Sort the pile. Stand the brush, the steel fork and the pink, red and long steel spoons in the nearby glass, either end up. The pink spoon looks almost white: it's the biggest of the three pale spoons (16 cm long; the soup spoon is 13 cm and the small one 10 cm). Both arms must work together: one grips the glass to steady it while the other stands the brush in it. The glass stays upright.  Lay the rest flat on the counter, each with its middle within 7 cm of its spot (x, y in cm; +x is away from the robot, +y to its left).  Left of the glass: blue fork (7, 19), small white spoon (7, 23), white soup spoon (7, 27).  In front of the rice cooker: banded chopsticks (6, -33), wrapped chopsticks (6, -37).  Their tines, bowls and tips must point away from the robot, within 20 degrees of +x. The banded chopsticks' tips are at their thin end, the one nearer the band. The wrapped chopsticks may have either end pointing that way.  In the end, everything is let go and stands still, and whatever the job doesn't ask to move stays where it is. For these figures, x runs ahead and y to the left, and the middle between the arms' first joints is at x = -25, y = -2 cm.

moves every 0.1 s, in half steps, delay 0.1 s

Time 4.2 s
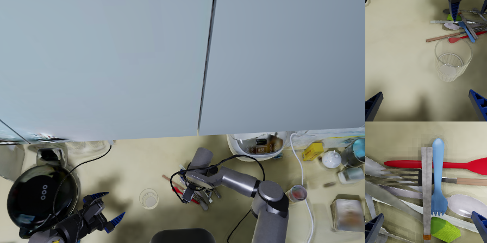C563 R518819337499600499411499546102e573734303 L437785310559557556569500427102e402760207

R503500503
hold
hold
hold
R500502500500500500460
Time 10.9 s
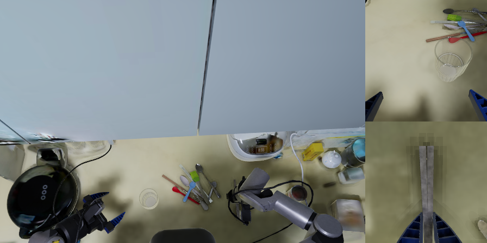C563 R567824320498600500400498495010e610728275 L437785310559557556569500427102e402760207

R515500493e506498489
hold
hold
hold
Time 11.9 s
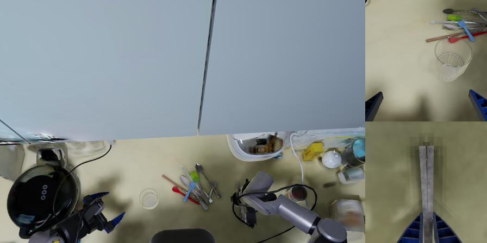C563 R570825319500600501400500492010e612728272 L437785310559557556569500427102e402760207

R499510497e497494508
R498510499e497494508
R500508500
R500508500
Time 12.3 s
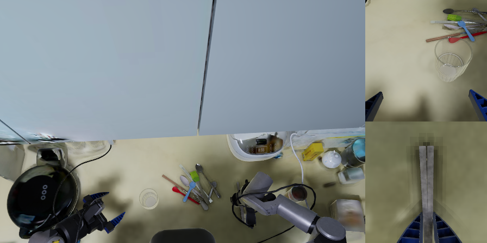C563 R570826318500600500400500492010e611728273 L437785310559557556569500427102e402760207

R498508499
R498510499
R496510499
R496510499
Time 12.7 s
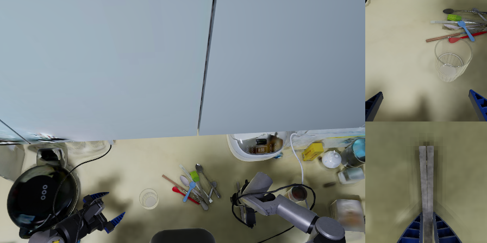C563 R570828319501600501400501492010e611728273 L437785310559557556569500427102e402760207

R500500500
R500500500
hold
hold
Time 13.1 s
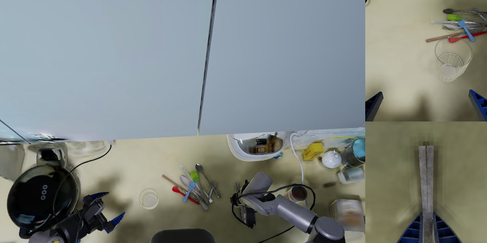C563 R570828319500600500400500492010e611729273 L437785310559557556569500427102e402760207

hold
R499500502500500500517
R498500499500500500517
R498500499500500500513
hold
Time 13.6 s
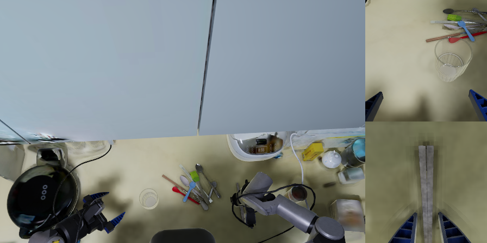C563 R571828319500600500400500492025e611729273 L437785310559557556569500427102e402760207

hold
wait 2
R498466499
R498430499
R501412509
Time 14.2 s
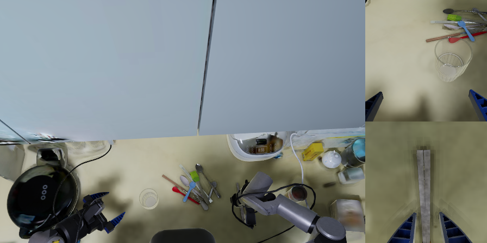C563 R570824318500600499400500492026e612726273 L437785310559557556569500427102e402760207

R502412507
R502448505
R502482507
Re501490503
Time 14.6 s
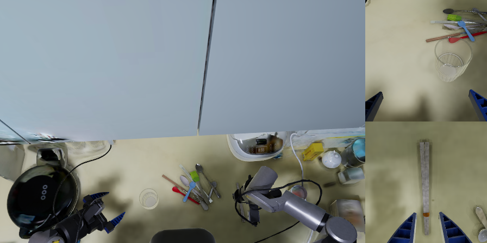C563 R570811319500600500400500492026e614719272 L437785310559557556569500427102e402760207

Re501490503
hold
hold
hold
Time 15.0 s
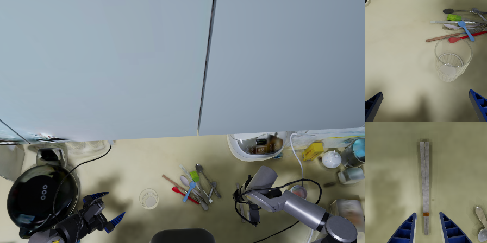C563 R570811319501600500400501492026e613718273 L437785310559557556569500427102e402760207

R493504502499504502500e496504505
R465516509495514507500e486522521
R426530518491524514500e466542543
R390538523486530516500e446554564
R365540522482534515500e424558577
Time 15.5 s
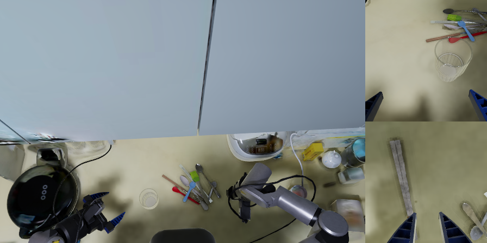C563 R560815321494600496400494506026e608723279 L437785310559557556569500427102e402760207

R345536518479534512500e402552586
R339528511476530507500e385540587
R346520505479526499500e375526579
R362514500484522492500e375512566
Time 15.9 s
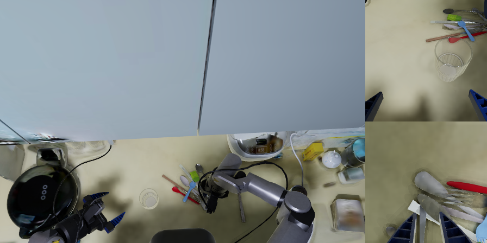C563 R533821323484598484405490531026e592732294 L437785310559557556569500427102e402760207

R385508495489516490500e387502549
R417502496493510489500e412498533
R453500496496506492500e445496517
R482500498e481498506
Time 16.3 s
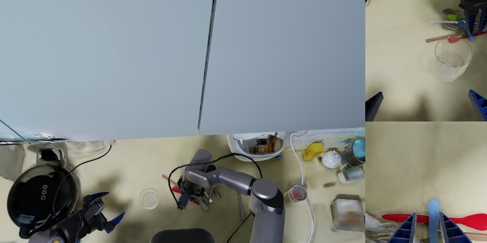C563 R508823323488597477411499545026e569734304 L437785310559557556569500427102e402760207

hold
hold
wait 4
R500504500
R500506500
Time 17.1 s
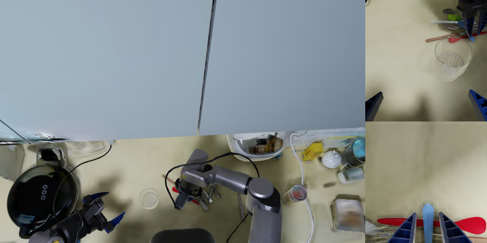C563 R507823323489597477411500546026e567733305 L437785310559557556569500427102e402760207

R501508498
R501510498e498486506
R500510500e497484508
R504506506
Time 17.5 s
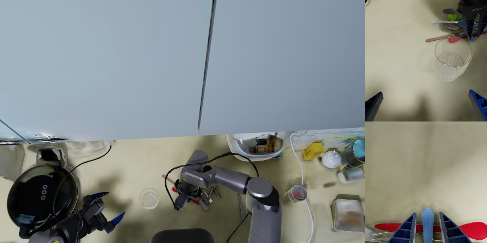C563 R506825322488596476411500546026e566733305 L437785310559557556569500427102e402760207

R501506503
R500506500
R500508500
R500510500
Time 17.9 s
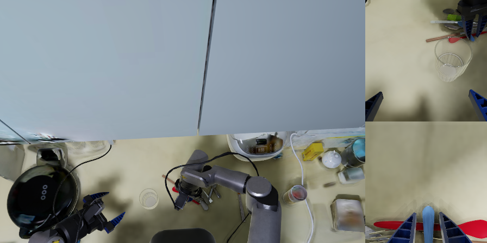C563 R507826323489597477411501546026e565732306 L437785310559557556569500427102e402760207

R501510498e497490503
R499510497e498488506
R503506503
R501506503
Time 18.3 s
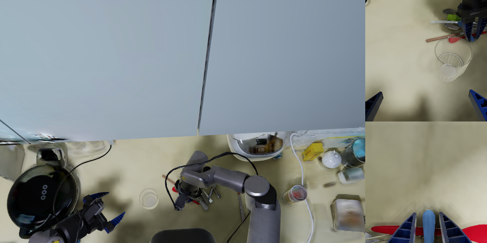C563 R507828322489597477411501546026e565731306 L437785310559557556569500427102e402760207

R498506499
R498508499
R500508500
R500500500
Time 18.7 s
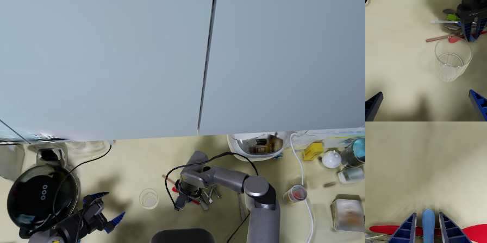C563 R506829323489597477411500546026e564732306 L437785310559557556569500427102e402760207

R500500500
hold
hold
hold
R500500500
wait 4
R500500500500500500474
R500500500500500500474
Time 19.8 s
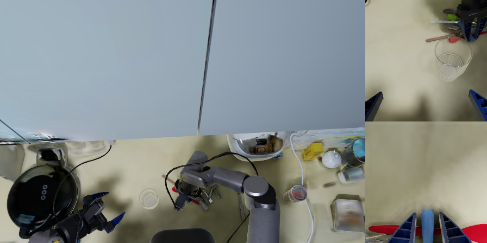C563 R506829323489597477411500546020e564731306 L437785310559557556569500427102e402760207

R500500500500500500488
R500500500500500500488
R500500500500500500488
R500452500
R500404500
R497426508
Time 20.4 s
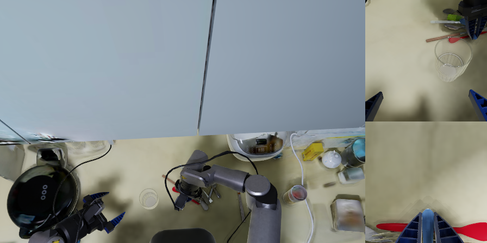C563 R507823322489596476411502546013e565729307 L437785310559557556569500427102e402760207

R498474506
hold
hold
hold
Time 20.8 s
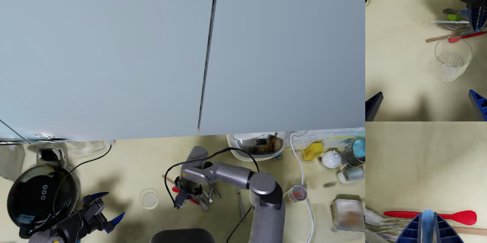C563 R506817323489597477411500545013e567725308 L437785310559557556569500427102e402760207

R497502497e498502499
R489510483499504497490e492512497
R476522466499508496490e484524497
R460530446499510496490e479534495
R449532433499512496490e474542491
